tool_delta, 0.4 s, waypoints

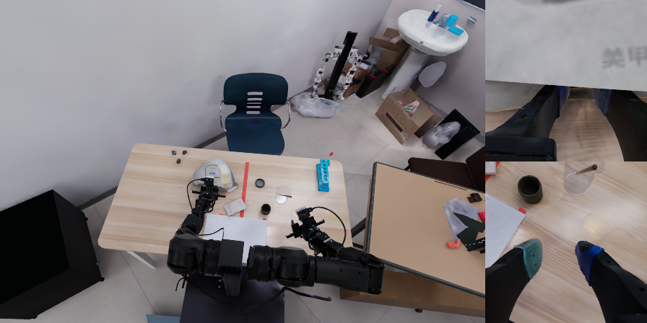R 257 1063 377, -22 71 67, 92 -7 38, 28. L -124 1227 607, 10 63 77, 99 0 -13, 21. Camera 1254, 2 85 53, 100 -3 0

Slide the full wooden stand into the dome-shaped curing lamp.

R500500500500500500501 L503499511500500501495
